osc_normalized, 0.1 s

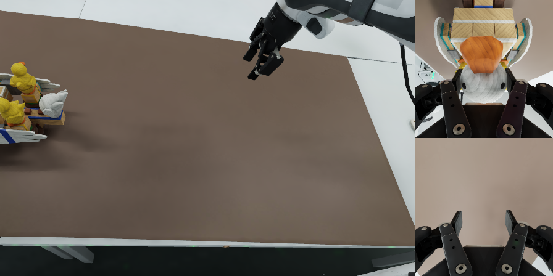R 518 -184 251, -2 25 -97, -100 -7 0, 64. L 437 501 187, 6 -72 -69, 100 8 0, 63. Camera 8 11 714, 52 -15 -84, -2 -99 16

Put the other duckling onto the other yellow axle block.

[0.000, 0.000, 0.000, 0.000, 0.000, 0.000, -0.46, 0.000, 0.000, 0.000, 0.000, 0.000, 0.000, 0.49]
